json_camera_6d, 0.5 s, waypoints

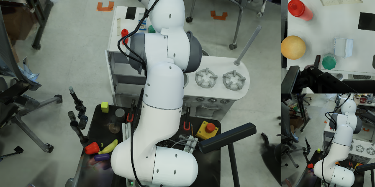R 25 -397 1298, -21 45 87, 0 -89 46, 88. Camera 1106, 0 -46 -89
{"arm": {"position": [0.025, -0.397, 1.298], "rotation": [-0.978, -0.097, -0.186, 0.001, -0.889, 0.457], "gripper": 0.088}}

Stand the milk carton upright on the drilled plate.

{"arm": {"position": [0.010, -0.367, 1.364], "rotation": [-0.975, -0.161, -0.154, 0.075, -0.887, 0.455], "gripper": 0.088}}
